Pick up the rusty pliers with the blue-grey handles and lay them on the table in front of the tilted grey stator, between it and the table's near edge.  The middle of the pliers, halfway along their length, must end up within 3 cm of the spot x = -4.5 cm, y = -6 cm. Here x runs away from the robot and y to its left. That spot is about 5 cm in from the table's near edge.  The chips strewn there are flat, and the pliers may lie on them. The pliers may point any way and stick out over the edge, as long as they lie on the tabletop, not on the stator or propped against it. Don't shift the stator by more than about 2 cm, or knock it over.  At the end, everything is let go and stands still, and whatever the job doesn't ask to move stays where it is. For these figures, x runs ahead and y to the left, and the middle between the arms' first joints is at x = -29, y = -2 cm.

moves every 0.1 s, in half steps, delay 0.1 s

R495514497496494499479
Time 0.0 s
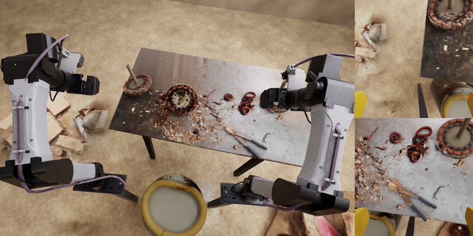C562 R597642343502588547600500497089 L422642356504589546600500491094

R491528496493486497479
R482562491484470493490
R475582487482456489500
R463606481474440485500
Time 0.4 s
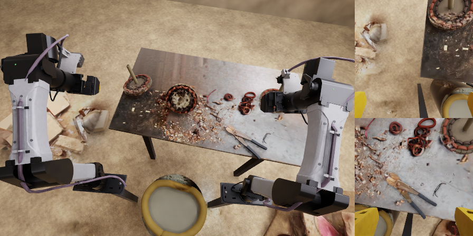C562 R595654341498593536599499510074 L422642356504589546600500491094

R461616479472432483500
R463624479470426482500
R469628480470424482500
R476626484470426482500
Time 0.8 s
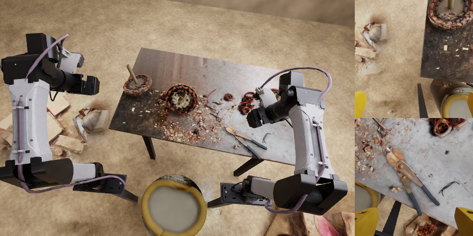C562 R589673338495598520591496540074 L422642356504589546600500491094

R481620486470430484500
R487598488474440485500
R492582491479450488500
R497556495486462491500
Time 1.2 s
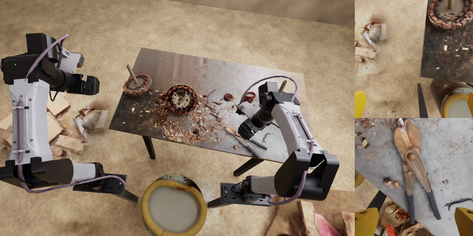C562 R587692336498600502573500568074 L422642356504589546600500491094

R499540496488472492500
R500522498493480495500
R498512498497488496500
R498506498500492498500
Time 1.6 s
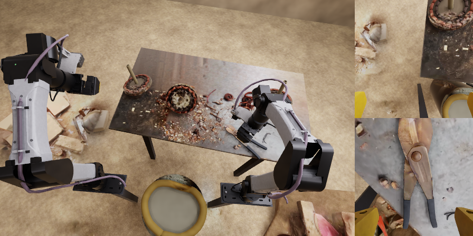C562 R587696336501600499567501574074 L422642356504589546600500491094

R496504499
R496502501
R496502501
R496502501
R496502501
R496502501
R496502501
hold
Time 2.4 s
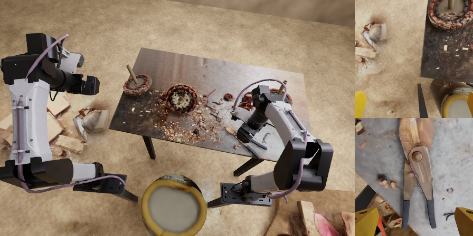C562 R587696336501600499566500575074 L422642356504589546600500491094

hold
hold
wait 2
R498514500498500500494
R496530503498500500494
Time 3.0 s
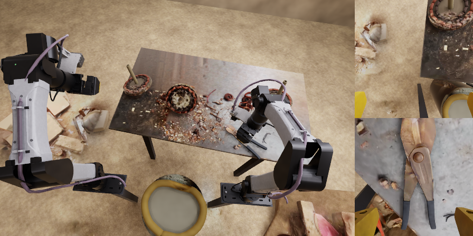C562 R586697337501600500565500576070 L422642356504589546600500491094

R496560501
R497580496
R498580490
R498570490
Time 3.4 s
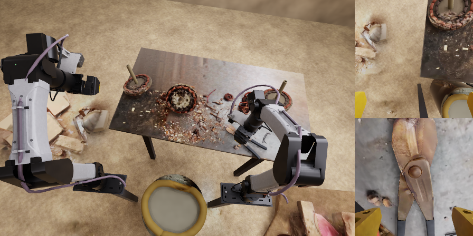C562 R586708337501600500565500576069 L422642356504589546600500491094

R499550494
R499534494
R501518496
R499510496
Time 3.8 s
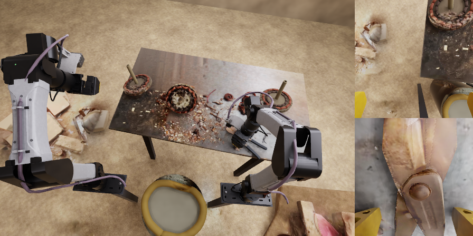C562 R586714337501600499565500576069 L422642356504589546600500491094

R499510496
R501510496
R501510496
R499510496
R499510496
R499510496
R501510496
R499510496
R499510496
R501510496
R501510496
R499510496498502500460
R499510496498502500460
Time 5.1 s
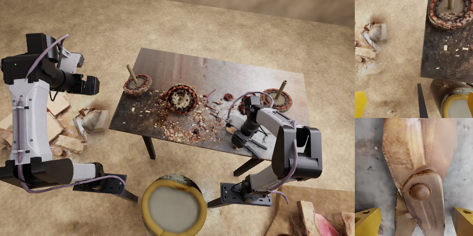C562 R586714337500600500565500576042 L422642356504589546600500491094

R501510494498502500460
R501510494498502500464
R501510494498502500464
R501510494498502500464
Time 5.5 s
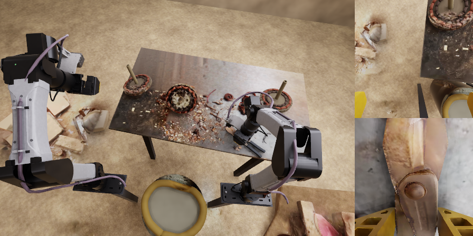C562 R585714337500600500565500576037 L422642356504589546600500491094

R501500494
R501490494
R493466493
R485440495
R465422501
R454412524516504499490
R455426530518506500490
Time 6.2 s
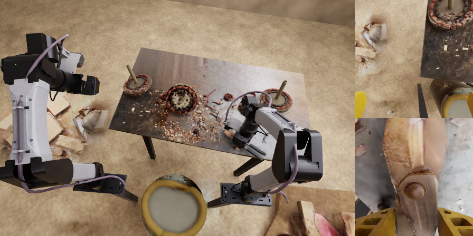C562 R581708332501600493562505578037 L422642356504589546600500491094

R464446522515510501490
R481462518510512500490
R490466520511510502490
R497466523513508502490
